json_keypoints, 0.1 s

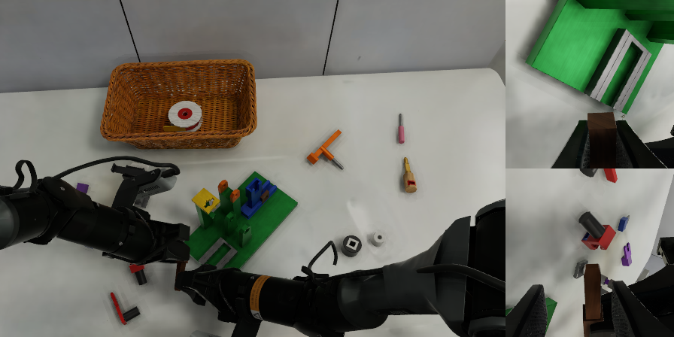R 175 93 63, 35 76 -54, 2 58 82, 37. L 225 115 68, -1 -57 -82, -11 -82 57, 14. Camera -1 15 684, 52 -4 -85, -9 -100 0
{"right": {"points": [132.9, 1.5, 128.5, 174.3, 76.6, 39.9, 175.4, 109.3, 86.4]}, "left": {"points": [226.7, 183.4, 167.0, 223.5, 101.3, 78.0, 227.1, 128.8, 58.8]}}

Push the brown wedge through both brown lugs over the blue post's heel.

{"right": {"points": [139.1, 11.9, 128.2, 182.0, 88.2, 41.5, 183.2, 119.7, 88.0]}, "left": {"points": [226.8, 183.6, 166.9, 224.1, 107.0, 74.1, 226.2, 123.3, 62.7]}}
